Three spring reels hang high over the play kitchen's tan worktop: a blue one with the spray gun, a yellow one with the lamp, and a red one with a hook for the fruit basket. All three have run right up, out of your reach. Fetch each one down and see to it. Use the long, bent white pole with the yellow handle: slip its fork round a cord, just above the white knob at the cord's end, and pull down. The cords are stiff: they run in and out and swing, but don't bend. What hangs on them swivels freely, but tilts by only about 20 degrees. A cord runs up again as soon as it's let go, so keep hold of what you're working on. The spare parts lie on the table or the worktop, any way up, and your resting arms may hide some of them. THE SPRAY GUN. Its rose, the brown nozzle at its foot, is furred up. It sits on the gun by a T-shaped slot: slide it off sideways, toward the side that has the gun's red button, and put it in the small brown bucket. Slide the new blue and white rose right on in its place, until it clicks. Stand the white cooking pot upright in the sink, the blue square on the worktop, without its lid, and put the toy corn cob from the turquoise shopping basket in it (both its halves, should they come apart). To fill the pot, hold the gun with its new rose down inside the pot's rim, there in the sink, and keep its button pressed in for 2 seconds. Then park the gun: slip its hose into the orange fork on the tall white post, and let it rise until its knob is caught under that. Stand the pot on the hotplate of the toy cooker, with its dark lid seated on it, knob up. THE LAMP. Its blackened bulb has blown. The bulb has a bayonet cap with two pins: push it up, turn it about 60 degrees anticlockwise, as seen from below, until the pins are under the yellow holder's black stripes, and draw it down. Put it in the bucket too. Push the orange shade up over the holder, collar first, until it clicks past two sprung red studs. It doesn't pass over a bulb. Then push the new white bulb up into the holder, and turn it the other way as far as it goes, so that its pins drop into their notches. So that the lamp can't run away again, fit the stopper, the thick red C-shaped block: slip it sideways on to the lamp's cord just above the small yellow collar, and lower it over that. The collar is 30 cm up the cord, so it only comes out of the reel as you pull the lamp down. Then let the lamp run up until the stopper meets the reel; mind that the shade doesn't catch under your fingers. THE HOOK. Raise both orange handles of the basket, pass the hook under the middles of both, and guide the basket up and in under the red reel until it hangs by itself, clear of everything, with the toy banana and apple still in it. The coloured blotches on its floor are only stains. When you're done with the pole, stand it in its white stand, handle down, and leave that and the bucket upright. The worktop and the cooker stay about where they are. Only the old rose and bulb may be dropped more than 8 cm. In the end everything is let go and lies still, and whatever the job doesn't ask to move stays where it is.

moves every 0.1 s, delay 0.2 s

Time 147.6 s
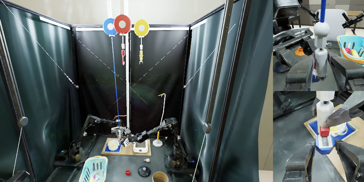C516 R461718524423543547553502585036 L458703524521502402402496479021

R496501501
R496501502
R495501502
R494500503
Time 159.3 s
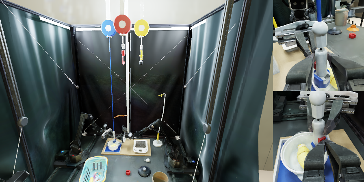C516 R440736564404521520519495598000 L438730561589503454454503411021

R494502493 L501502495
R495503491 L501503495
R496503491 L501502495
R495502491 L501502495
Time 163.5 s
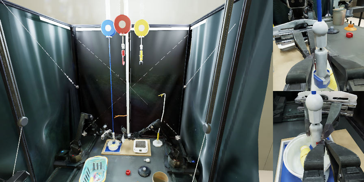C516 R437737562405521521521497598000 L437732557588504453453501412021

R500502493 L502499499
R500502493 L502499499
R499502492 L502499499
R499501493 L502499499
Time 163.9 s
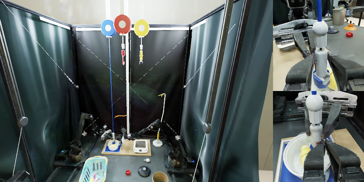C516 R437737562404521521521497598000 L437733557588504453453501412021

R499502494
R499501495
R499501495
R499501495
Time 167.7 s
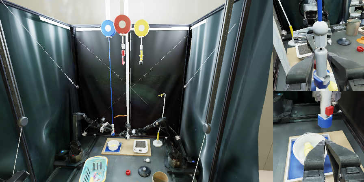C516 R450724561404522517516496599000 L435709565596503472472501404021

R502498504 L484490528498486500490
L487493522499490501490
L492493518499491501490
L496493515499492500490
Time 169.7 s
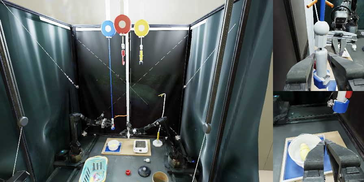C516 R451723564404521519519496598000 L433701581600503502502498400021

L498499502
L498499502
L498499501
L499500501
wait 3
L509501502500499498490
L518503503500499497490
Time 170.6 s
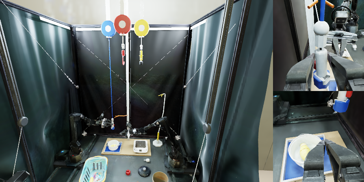C516 R451723564404521519519496598000 L433701581600503503503498400021

L527503501
L533503497
L533502498
L531502498
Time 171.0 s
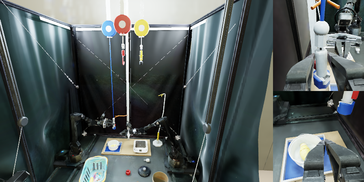C516 R451723564404521519519496598000 L437701583600500505505498400021

L523503498
L519502498
L518500499
L517501499
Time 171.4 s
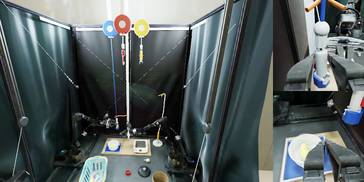C516 R451723564404521519519496598000 L446701582600500504504498400021

L514501499
L510495499
L507489498
L506490498
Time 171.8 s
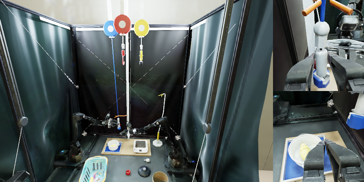C516 R451723564404521519519496598000 L450701582600500504504498400021

L505491499
L504493498
L504494498
L504494497
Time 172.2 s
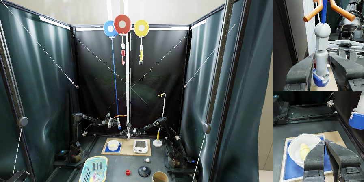C516 R451723564404521519519496598000 L451700582600501504504498400021

L504494498
L503495499
L502497499
L502498498
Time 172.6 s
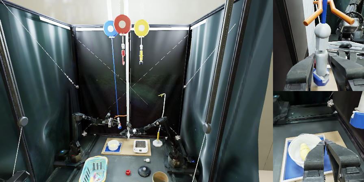C516 R451723564404521519519496598000 L451699582600501504504498400021

L501500498
L501501498
hold
L501501498
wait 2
L497498498
L495494496
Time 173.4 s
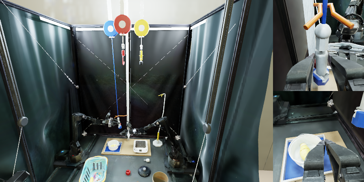C516 R451723564404521519519496598000 L451698582600500504504498400021

L495490496
L495489498
L496494500
L497499501
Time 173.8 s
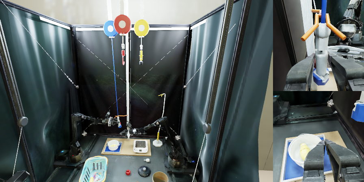C516 R451723564404521519519496598000 L451694581600499504504498400021

L498500502500500500530
L497500502500500500530
L497500502500500500525
L497500502500499500507
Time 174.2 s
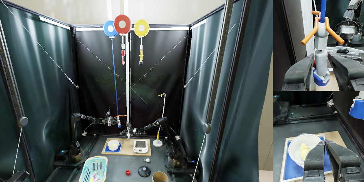C516 R451723564404521519519496598000 L451694581600500504504497400034

L497500503
L498500502
L498500502
L498500502
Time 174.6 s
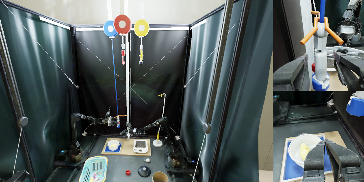C516 R451723564404521519519496598000 L451694580600500503503497400050

L498500502
L498500502
L499501501
L500501500
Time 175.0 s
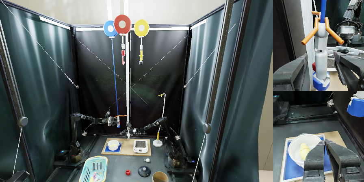C516 R451723564404521519519496598000 L450694581600500504504497400050

L500501499
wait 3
L485501498
L471501497
L469501498
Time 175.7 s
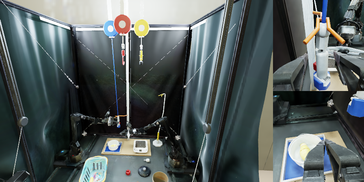C516 R451723564404521519519496598000 L450694581600500504504497400050

L466502498
L464502496
L469502497
L469506492499501507478
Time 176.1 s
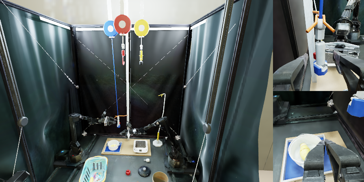C516 R451723564404521519519496598000 L439693580600499504504498400050

L469511485499503514478
L471510485499502514487
L477516480499502515500
L482521473499503517500
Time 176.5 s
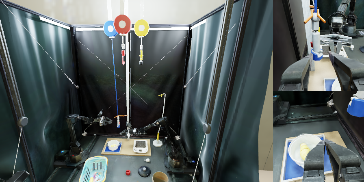C516 R451723564404521519519496598000 L427694578600508503503499400030

L486521473499503515500
L489523472499502516500
L492526470498501517500
L495525473498501515500
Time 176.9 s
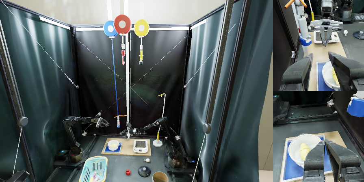C516 R451723564404521519519496598000 L421699569597526500500500400029

L499527470498503516500
L501529468498503517500
L503526472499503516500
L505529472499503516500
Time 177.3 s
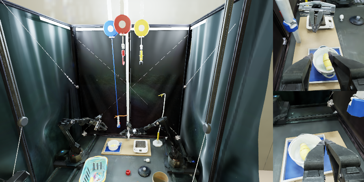C516 R451723564404521519519496598000 L418706559590544499499500400029

L506531471499503517500
L506529474499503515500
L507531476499503516500
L508532478499502516500
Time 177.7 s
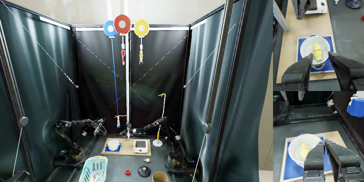C516 R451723564404521519519496598000 L419715549580560497495501400029

L509531479499503516500
L506522486500503511500
L505521492499502509500
L506521496499501509500
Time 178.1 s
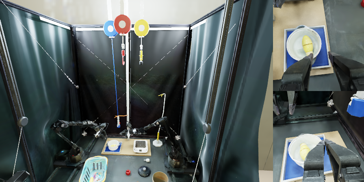C516 R451723564404521519519496598000 L421723541569572495493500400029

L507521495499501509500
L507518496500502508500
L506513498500501506500
L506511499500501505500
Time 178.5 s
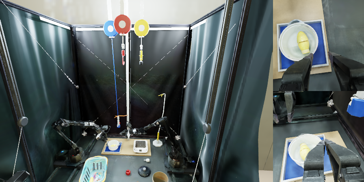C516 R451723564404521519519496598000 L422728539562578494492499400029

L507509500500501504500
L507510500500501505500
L507509500500501504500
L506506500500501503500
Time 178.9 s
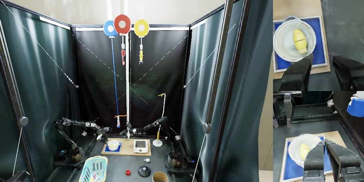C516 R451723564404521519519496598000 L423732538558581493491498400029

L505504501
L504503502
L504502503
L504501503
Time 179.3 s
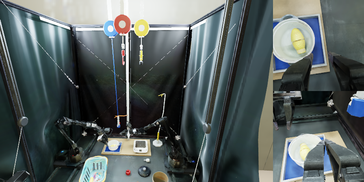C516 R451723564404521519519496598000 L423734537555583493490498400029

L504501503
L503501501
L502501500
hold
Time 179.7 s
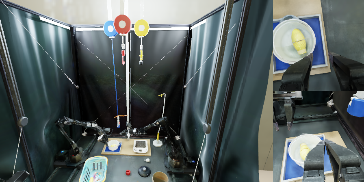C516 R451723564404521519519496598000 L424734538555583493490498400029

hold
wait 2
L501507504501507500500
L502514508502514499500
L503520511501515499500
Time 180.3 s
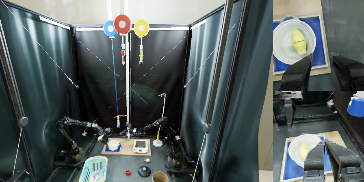C516 R451723564404521519519496598000 L424734538555583492489499401029

L503522512500514499500
L506521506500508499500
L508519502499503499500
L509515499
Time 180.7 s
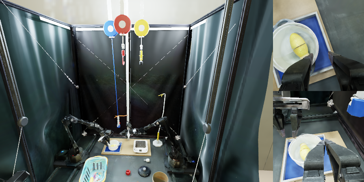C516 R451723564404521519519496598000 L426741540553583484469501405029

L508513497
L506510497
L504508497500501500500
L504506497
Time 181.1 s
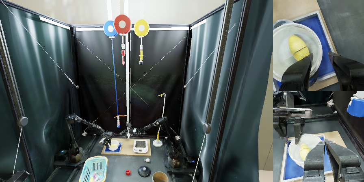C516 R451723564404521519519496598000 L429746541553583483469501405029

L504507497
L504506497
L504506497
L503504497
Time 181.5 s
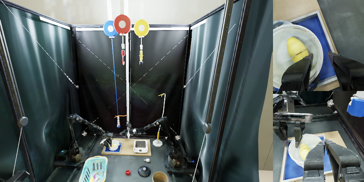C516 R451723564404521519519496598000 L430749540553583483468501405029

L501502498
L500500498500501500471
L499499498500501500472
L499499498500501500485
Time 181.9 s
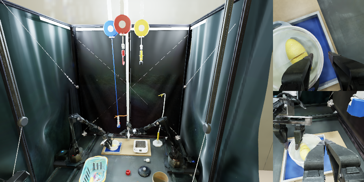C516 R451723564404521519519496598000 L431750540553583483468501405023

L499499498
hold
hold
hold
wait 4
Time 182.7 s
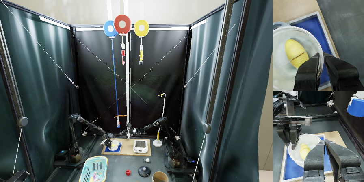C516 R451723564404521519519496598000 L431750540553583483468501405004

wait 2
R505480489 L500487501
R510461478 L500475501
R509450463 L501466501
R504453451 L503462503
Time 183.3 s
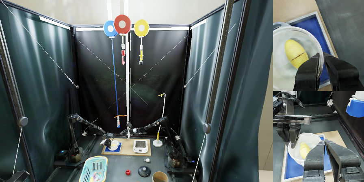C516 R453720563404521520519497598000 L431748539552583482467500405004

R499466448 L509461505501501499497
R498475453 L514461505501502499497
R499481460 L518460506501503499497
R499488473 L515471505501503499498
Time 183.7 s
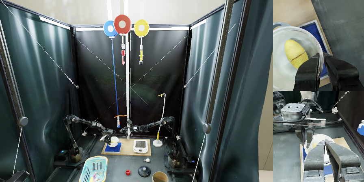C516 R453704548404520519519496598000 L431737539552583481467500406004

R497489472 L521475507501503499498
R497490467 L529476507
R495488458 L536474508500503499498
R496492468 L526482506
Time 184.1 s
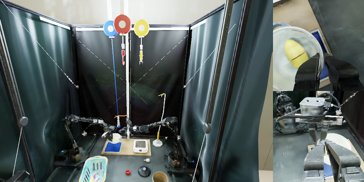C516 R453699538404520520520496598000 L437727540552583480463500407004

R497497472 L528485507
R497499474 L534485508500502500498
R496500468 L541483508500503500498
R495509466 L544485507500504499498
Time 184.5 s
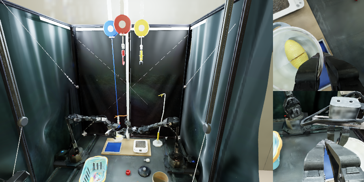C516 R451696528404520520520495598000 L446721541551583478460500408004

R495518469 L545487509500503499498
R495526472 L544488509500503499498
R496524481 L545489509500503499498
R498516490 L545490509500503499498
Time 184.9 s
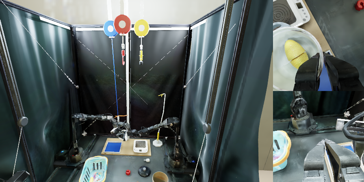C516 R450698518404519520519495598000 L460718543550583475456499410004

R498510497 L546492509
R498508498 L545494509501503498498
R498509497 L546496508501503498498
R498509498 L545497508500503498498
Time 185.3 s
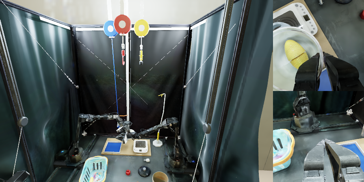C516 R449700515404519520520497598000 L475716545548583473452499412004

R498506497 L544501508500503499498
R499503498 L543504508500503498498
R499502498 L539506507500502498498
L529501505
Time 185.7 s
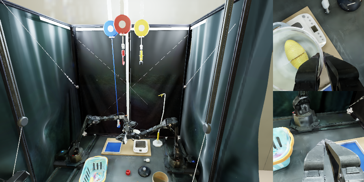C516 R449702515404520520520497598000 L489719546547583470448498414004

L520504504501501498498
L516505503501501498498
L514506504501501498498
L512503503501501497498
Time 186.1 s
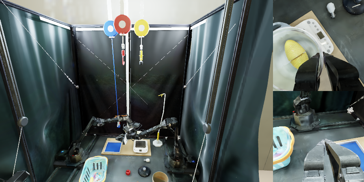C516 R449703514404521520519497598000 L498724547545583469446498416004

L510500502501501497498
L510498502501501497498
L510497502501501496498
L510497502501500497498
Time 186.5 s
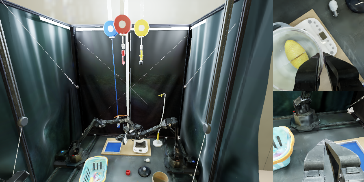C516 R449703514404521519519496598000 L500728548544584468445497417004

L510497502501500497498
L509496501501500497498
L507493501501500497498
L506490502501500497498
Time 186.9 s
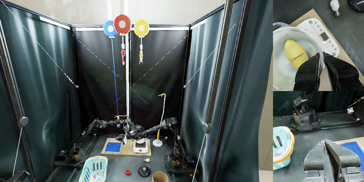C516 R449703514404521519519496598000 L502731548544584467444497417004

L506489502501500497498
L505489502501500497498
L505489501501500497498
L505489501501500497498
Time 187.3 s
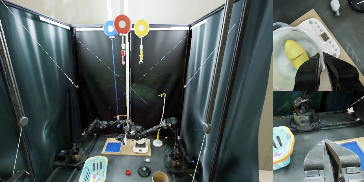C516 R449703514404521519519496598000 L502732548544584467444497417004

L504491501
L503493501
L501495500
L501497500
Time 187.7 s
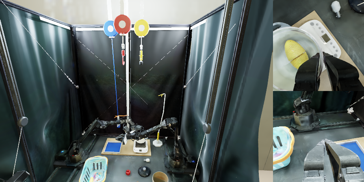C516 R449703514404521519519496598000 L503730548545583468444499417004

hold
L500497500
L500497500
hold
L500497500
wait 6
L501509499501499499498
L502517498
L501522497501498499498
L500523497
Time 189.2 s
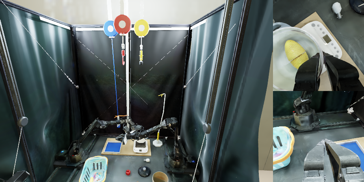C516 R449703514404521519519496598000 L504730548547583469444500417003

L500519497501499500498
L499514499
L498513499
L498513499
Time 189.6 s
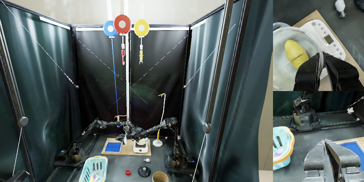C516 R449703514404521519519496598000 L505736547549582470445502416003

L497514499
L497515499
L497516499
L498514499
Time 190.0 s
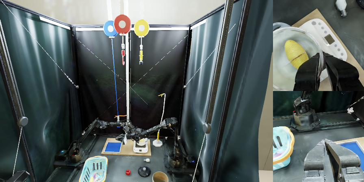C516 R449703514404521519519496598000 L505738547549582471445503416003

L497513499
L497512499
L497512499499500502524
L497512499499500502524
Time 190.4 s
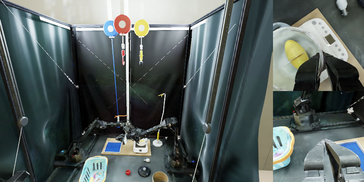C516 R449703514404521519519496598000 L505739547550582471445504416003

L497512498499500502517
L497511499
L497509500
L498507500
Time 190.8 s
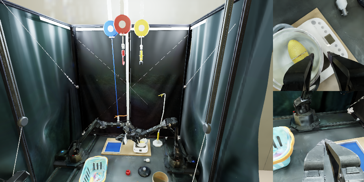C516 R449703514404521519519496598000 L505740547550582471445504416026

L499505500
L499503501
L499502501
hold
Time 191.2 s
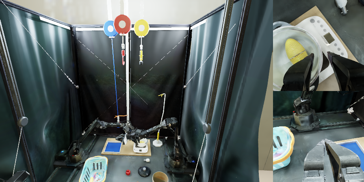C516 R449703514404521519519496598000 L504741547549582471445503416026

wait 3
R514487496501499495540 L495488503
R528474492502498491540 L490476505
R535476483501494489540 L487467508
R537488475499491488520 L486459512
